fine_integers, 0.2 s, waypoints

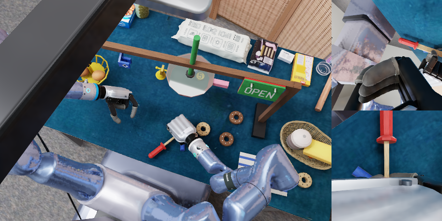R 294 -66 32, -18 17 -97, 51 86 5, 7, tips -22 92 129, -27 117 128, -29 83 76, -47 87 73, -63 88 64. L 260 124 156, -65 -62 -44, 76 -53 -39, 43, tips 33 77 135, 38 139 133, 36 85 76, 53 87 71, 70 91 66. Camera 21 -129 1083, 32 13 -94, 36 -93 0
29385,-6629,3196,-7547,-28131,-1709,667,-2216,9164,12886,-2681,11721,12836,-2927,8328,7625,-4713,8656,7297,-6345,8798,6408,25990,12352,15574,20909,14332,-15585,4348,3267,7727,13537,3804,13939,13324,3593,8473,7648,5293,8674,7120,7046,9107,6554

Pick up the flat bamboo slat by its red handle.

30296,-11609,7799,-7664,-30143,-4757,0,-2215,9165,12886,-2680,11714,12832,-2927,8328,7625,-4713,8656,7297,-6345,8798,6408,25301,9136,16034,18776,14272,-18010,4717,3263,7836,13506,3801,13850,13309,3593,8473,7648,5293,8674,7120,7046,9106,6553
